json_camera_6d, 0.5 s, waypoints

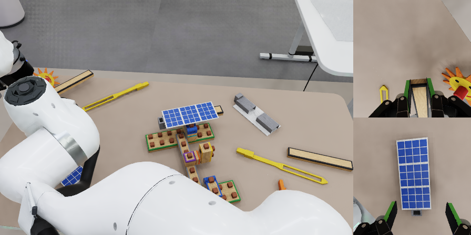R -300 124 739, -14 50 86, 73 -54 43, 88. L -465 -83 940, 18 47 86, -72 -54 44, 31. Camera 738, 0 -64 -77
{"right": {"position": [-0.300, 0.124, 0.739], "rotation": [-0.675, -0.680, 0.287, 0.725, -0.538, 0.429], "gripper": 0.088}, "left": {"position": [-0.465, -0.083, 0.940], "rotation": [-0.675, 0.698, -0.240, -0.716, -0.539, 0.444], "gripper": 0.031}}

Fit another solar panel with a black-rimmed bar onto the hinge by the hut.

{"right": {"position": [-0.314, 0.137, 0.748], "rotation": [-0.719, -0.644, 0.260, 0.678, -0.571, 0.462], "gripper": 0.088}, "left": {"position": [-0.465, -0.083, 0.940], "rotation": [-0.675, 0.698, -0.240, -0.716, -0.539, 0.444], "gripper": 0.000}}
